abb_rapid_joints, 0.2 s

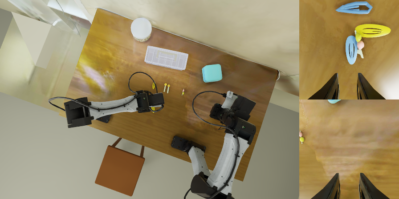R joints -6 73 68 -71 -2 -6, 249 -318 179, 25 1 -97, 1 -100 -1, 27. L joints -60 100 67 -57 0 4, 156 35 56, 0 -1 -100, -90 -44 1, 26. Camera 157 -3 942, 3 2 -100, 34 -94 -1
T_ROB_R: MoveAbsJ [-5.7,72.6,67.8,-70.9,-1.6,-5.6], vmax, fine, tool0;
T_ROB_R: g_MoveTo 26.8;
T_ROB_L: MoveAbsJ [-59.6,100.0,67.4,-56.8,0.3,4.5], vmax, fine, tool0;
T_ROB_L: g_MoveTo 25.7;

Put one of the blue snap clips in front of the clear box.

T_ROB_R: g_MoveTo 27.3;
T_ROB_L: MoveAbsJ [-59.9,101.5,67.5,-56.9,0.0,4.2], vmax, fine, tool0;
T_ROB_L: g_MoveTo 26.5;
